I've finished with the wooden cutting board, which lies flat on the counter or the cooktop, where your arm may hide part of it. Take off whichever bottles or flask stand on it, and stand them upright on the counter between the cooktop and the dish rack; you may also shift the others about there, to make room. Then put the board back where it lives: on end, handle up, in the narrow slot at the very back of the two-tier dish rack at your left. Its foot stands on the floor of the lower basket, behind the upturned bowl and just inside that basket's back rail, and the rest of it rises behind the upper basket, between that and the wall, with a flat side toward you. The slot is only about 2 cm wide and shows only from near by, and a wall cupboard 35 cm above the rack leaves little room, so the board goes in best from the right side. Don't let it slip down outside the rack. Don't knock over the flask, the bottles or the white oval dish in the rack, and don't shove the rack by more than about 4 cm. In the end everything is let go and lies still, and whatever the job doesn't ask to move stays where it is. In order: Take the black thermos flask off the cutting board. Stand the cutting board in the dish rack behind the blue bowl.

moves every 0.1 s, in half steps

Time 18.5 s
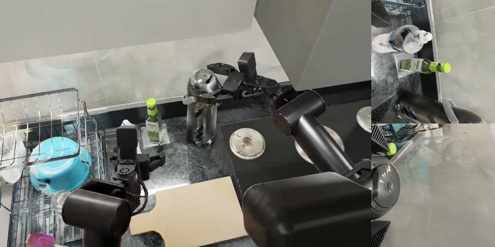C555 R506690430416524549550499586102e603679325 L468708380501559580600498500103e459697258

R504516499
R504518499
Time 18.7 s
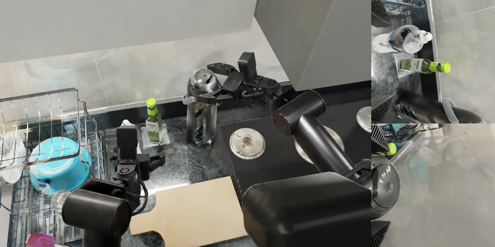C555 R506690430416524549551499586102e603679325 L468708380501559580600498500103e459697258

R504510499
R502502499
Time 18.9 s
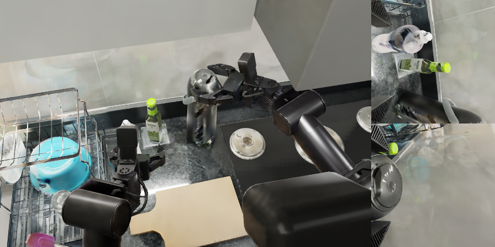C555 R506691430417525549551500586102e603679325 L468708380501559580600498500103e459697258

R500490500
R500482500
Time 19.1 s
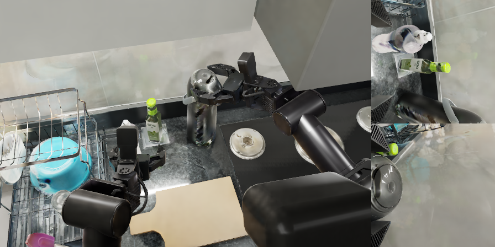C555 R506691430417526549551500586102e604679325 L468708380501559580600498500103e459697258

R500484502e512490509
R501492502e511490507
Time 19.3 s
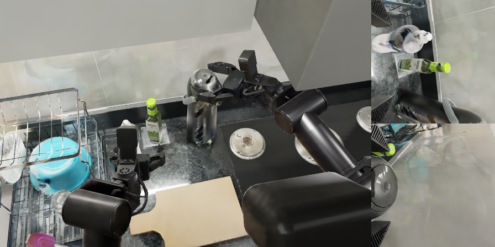C555 R506688430417525549551500586102e605678325 L468708380501559580600498500103e459697258

hold
hold
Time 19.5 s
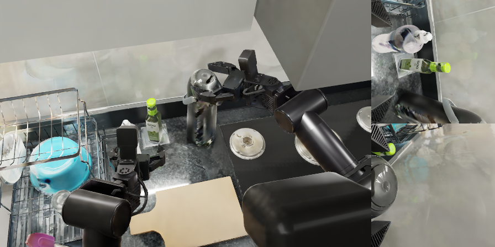C555 R506688430417525549551500586102e605678326 L468708380501559580600498500103e459697258

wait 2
R505480497 L502520492492500500493
R507458496 L504542484481500501493
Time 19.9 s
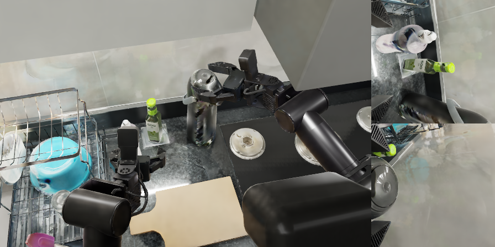C555 R507687430417526549551500586102e606677326 L468712378501563577600499500101e459698259

R520434495 L506570475469500500494
R531426491502502500500 L510588469461500500500e469486548
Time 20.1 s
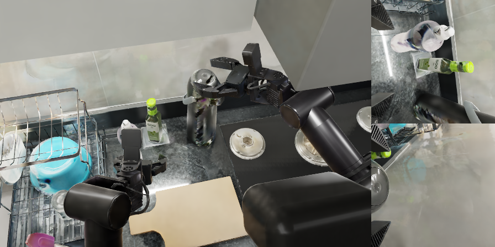C555 R509681429417526549551501586102e609676326 L470720375501572569600499499097e460698263

R566450484500510498500 L505596464455496499492e449478547
R591474474499516498500 L492610457449492499493e459478549
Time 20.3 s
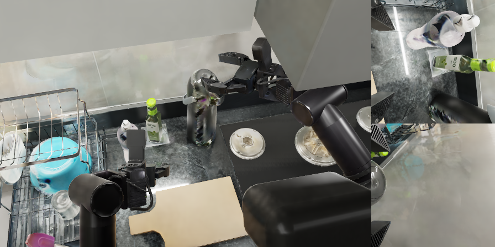C555 R516676427419527553555500584102e614676324 L470729370501582557600498501094e456696267

R611498468497518495500 L491598454453480496494
R616500465497518495500 L496574458462470495500
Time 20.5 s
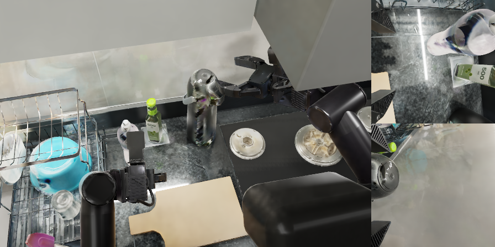C555 R527675424423529557560500580102e621678319 L468739365496590543599499511090e457696271

R618498466497518495500 L510546461474462487500
R618498464495518497500 L505530464483456487500e475496467
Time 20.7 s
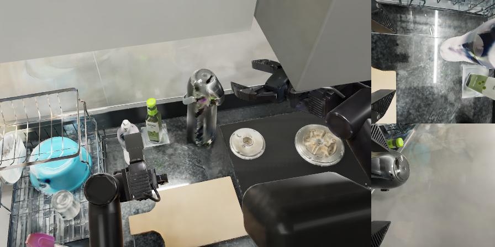C555 R536675421426530561564500577102e626679315 L469742363495593536598497521090e461697271

R614498467497518497500 L502518461488454489500e418476448
R609498470497518495500 L488512456490458498500
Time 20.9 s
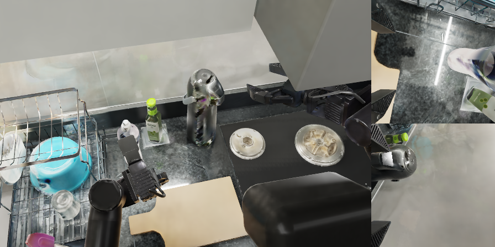C555 R550674417432532566570501572102e634679308 L469743359493595531590492544090e452694265

R587502475497514495500 L490506456490458498500
R569500480499512498500 L494504459493458496500e405444482
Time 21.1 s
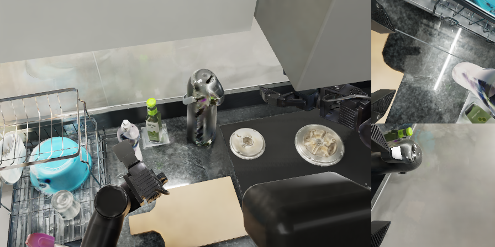C555 R557674416435533568572500569102e637679304 L469743357492596527583491555090e445691263

R536502488499506498500e506508477 L487502462492458498500
R514502495e496508493 L490500465493458496500
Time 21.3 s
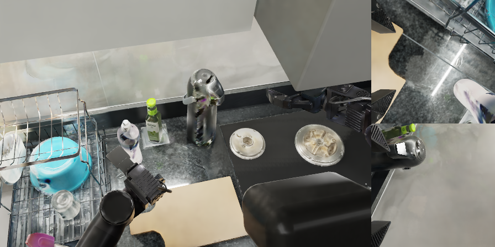C555 R562675414437535570574500567102e638680302 L468744352489597522569491572090e435684262

R497498497 L491498469495456497500
L491498469495456495500
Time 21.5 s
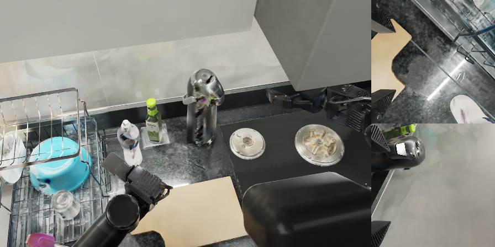C555 R562674414437535570574500567102e638680302 L468744348488598518555492583090e430679264

L491498471495458495500
L492500473495456495500e468454544
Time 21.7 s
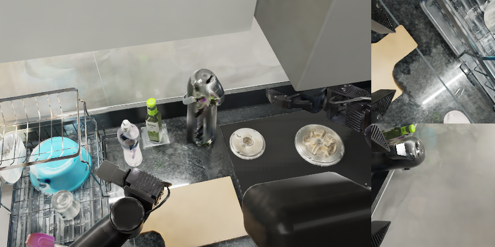C555 R562674414437535570574500567102e638680302 L467744346488598515543492590090e427676266

L494504476495456495500e478462546
L490504481495456497500
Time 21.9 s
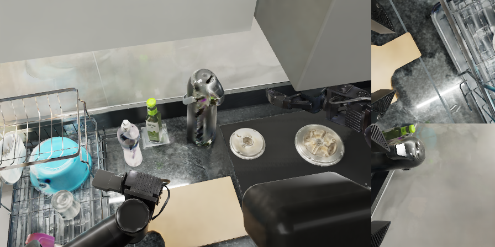C555 R562674414437535570574500567102e637680301 L466746342488599509522494597090e424672271

L492514483495456495500
L494526484496456493500
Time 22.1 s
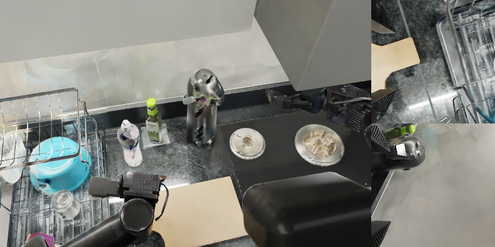C555 R562674414437535570574500567102e637680301 L465746341488599506510495599090e425672273

L496536483494458492500
L497542481491462494500e515512514
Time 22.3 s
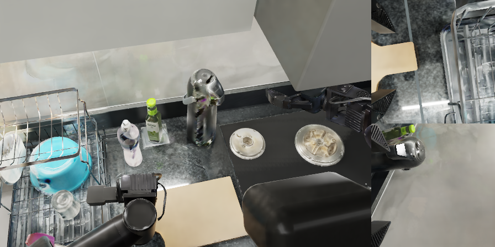C555 R562674414437534570574500567102e637680301 L464751338491600501490498599090e427674274

L498534485495472495500e506502518
L497520495499482498500
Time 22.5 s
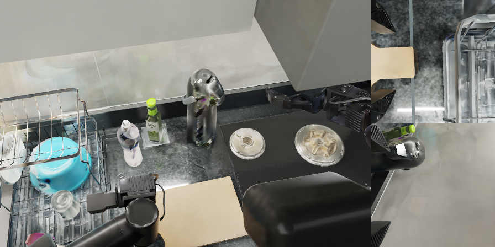C555 R562674414437534570574500567102e637680301 L464754337493600499481499598090e427674275

L498508500498490500500
hold
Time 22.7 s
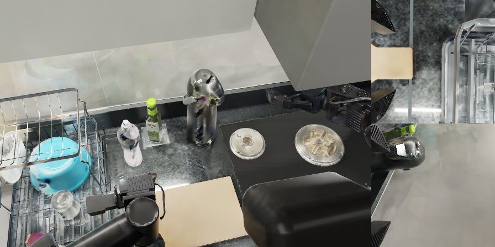C555 R562674414437534570574500567102e637680301 L464755337493600498478500598090e428675276

hold
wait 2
L498506501500500498495
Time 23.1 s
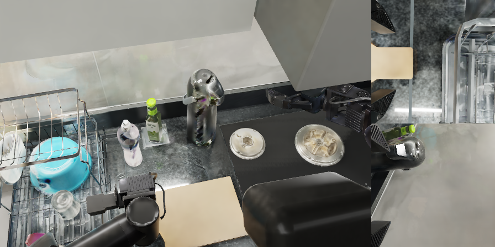C555 R562674414437534570574500567102e637680301 L464755337493600499478500598089e428675276

L498512501501500496494
L495512497501500496495
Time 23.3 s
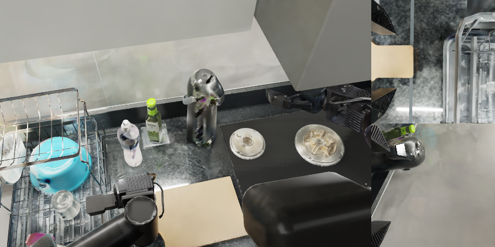C555 R562674414437534570574500567102e637680301 L464756337495600499478500598085e428675275

L495514497e487484503
L495514497499500496500e486482507
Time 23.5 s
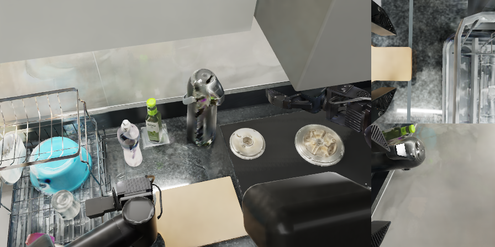C555 R562674414437534570574500567102e637680301 L464758336496600499478500598084e427674275

L493506504
L493508504502500499500
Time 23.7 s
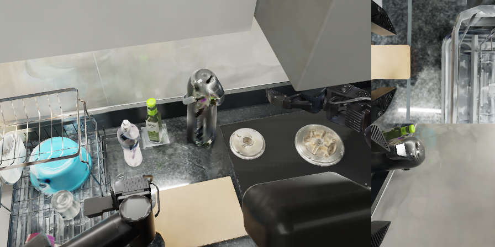C555 R562674414437534570574500567102e637680301 L463759337497600500479500598084e426673275

L496514499501500496500
L495514495
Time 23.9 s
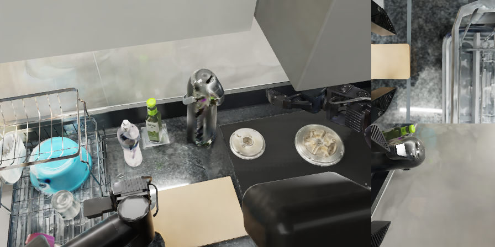C555 R562674414437534570574500567102e637680301 L463760337499600500479500598084e426673274

L495512497e494492500
L497514497500498498500e495492503
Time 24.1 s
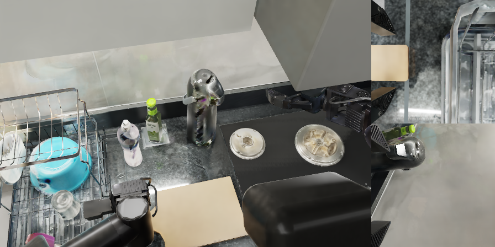C555 R562674414437534570574500567102e637680301 L463762337500600500478500598084e426673274

L493510502
L494510500500500500493
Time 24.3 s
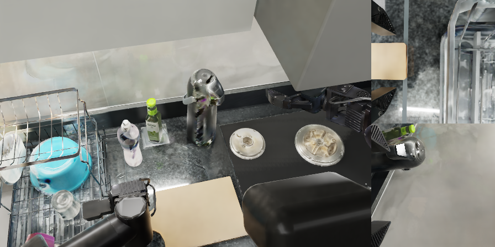C555 R562674414437534570574500567102e637680301 L463763337500600500478500598084e425672274

L499514498498500500493
L500512498500500500494
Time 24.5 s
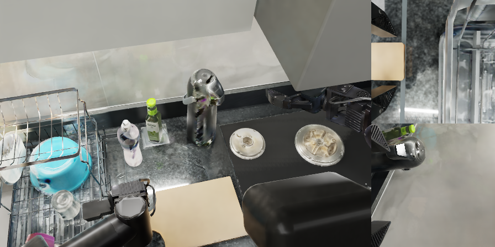C555 R562674414437534570574500567102e637680301 L462764337500600500478500598079e426673274

L502510499
L502510499
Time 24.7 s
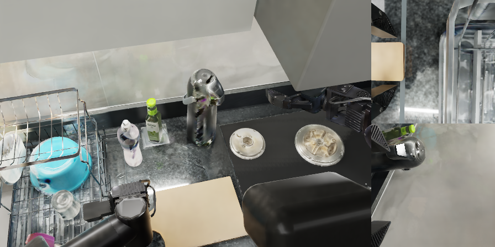C555 R562674414437534570574500567102e637680301 L462765337500600500478499598077e426673274

L500510498
L500512498
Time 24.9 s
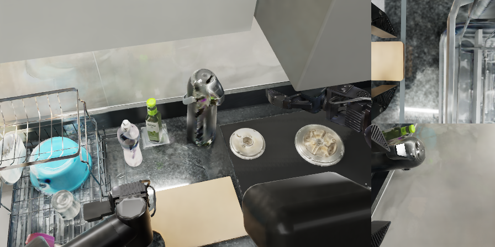C555 R562674414437534570574500567102e637680301 L462765337500600501478499598079e426673274

L500500500
L500500500
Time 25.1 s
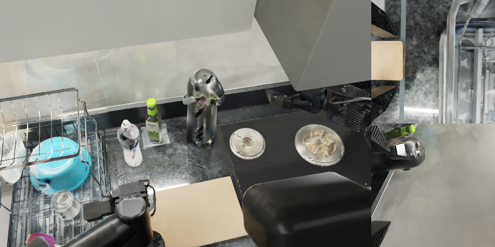C555 R562674414437534570574500567102e637680301 L462765338500600500478500598079e426673274

hold
hold
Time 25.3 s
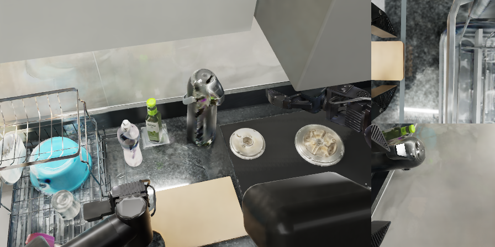C555 R562674414437534570574500567102e637680301 L462765338500600500478500598079e426673274

L500494500
L500486500
